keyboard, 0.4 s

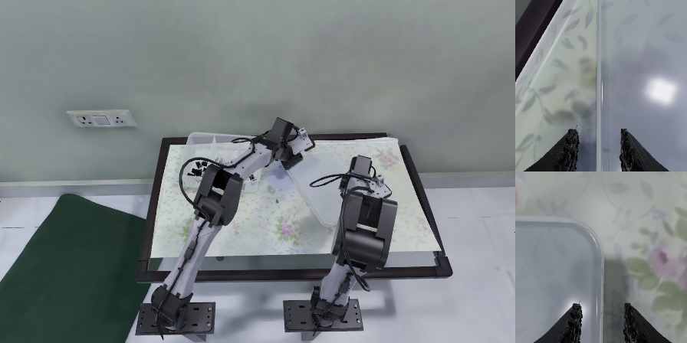R 320 911 467, 39 91 17, 43 -2 -90, 30. L 130 909 680, 55 74 39, 41 16 -90, 29. Camera 938, -1 83 56, 100 2 0

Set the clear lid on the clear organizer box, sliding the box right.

R> a1 f3 s1 L> f4 s2 x3
